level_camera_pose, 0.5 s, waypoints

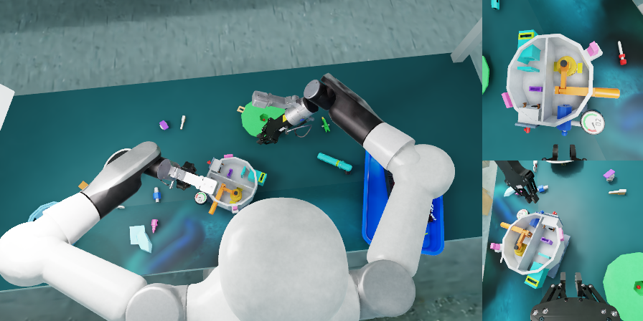R 51 1079 493, -64 75 -16, 1 22 98, 16. L -173 1134 375, 30 94 15, -34 26 -90, 19. Camera 1260, -1 93 36, 100 1 0
R513770373436575484501522598016 L457783344530594515466526410019

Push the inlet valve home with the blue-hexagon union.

L447784341524593526522521405044
